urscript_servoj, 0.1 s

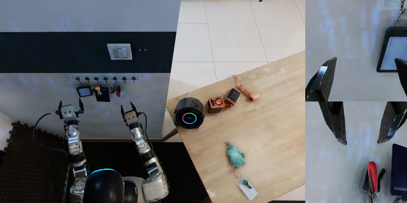R joints -29 0 12 4 6 7 -8, 415 -47 177, 97 23 12, -23 97 -1, 43. L joints -40 19 12 -5 -2 35 -2, 447 216 228, 100 9 5, 9 -99 -12, 80. Camera -56 -124 1121, 45 -5 -89, -13 -99 -1
servoj([-0.4998, -0.0001, 0.2103, 0.0630, 0.1105, 0.1161, -0.1359]) # right
rq_move(117) # right
servoj([-0.6937, 0.3236, 0.2085, -0.0949, -0.0417, 0.6134, -0.0391]) # left
rq_move(0) # left

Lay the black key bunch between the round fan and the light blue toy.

servoj([-0.5167, 0.0223, 0.2362, 0.0447, 0.1042, 0.1217, -0.1401]) # right
rq_move(118) # right
